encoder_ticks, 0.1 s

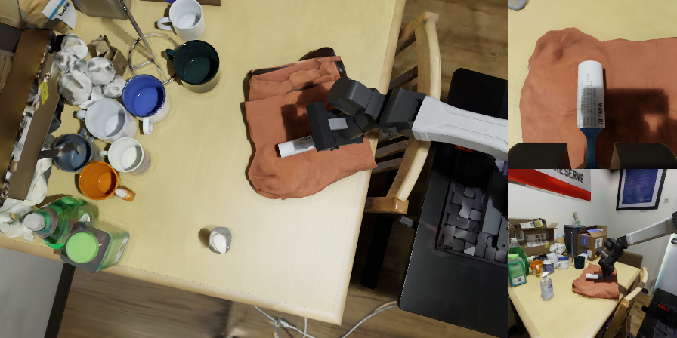R joints -10 117 88 -36 -19 -33, 455 -45 90, 47 26 -85, 47 -88 -1, 8. Camera 577 186 1150, 3 -11 -99, -97 -25 0
1935,3374,3052,1644,1827,1673,8

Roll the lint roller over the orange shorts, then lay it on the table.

1989,3370,3028,1651,1835,1678,0
